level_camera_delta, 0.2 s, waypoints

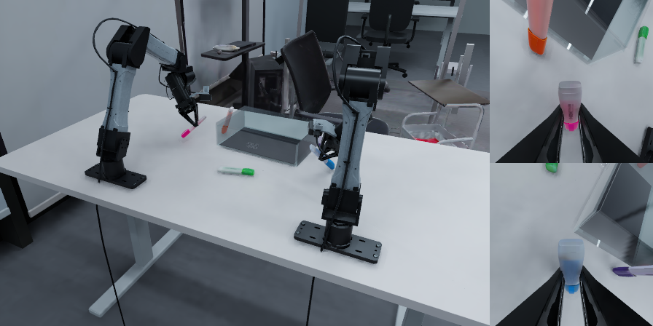R 239 551 1040, -50 82 26, 5 -27 96, 24. L -186 552 1295, 42 86 -28, 1 -31 -95, 24. Camera 616, 0 49 87, 100 1 0

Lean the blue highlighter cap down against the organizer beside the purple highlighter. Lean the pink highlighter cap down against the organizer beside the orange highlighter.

R503476548498531540487 L542469500512528456487
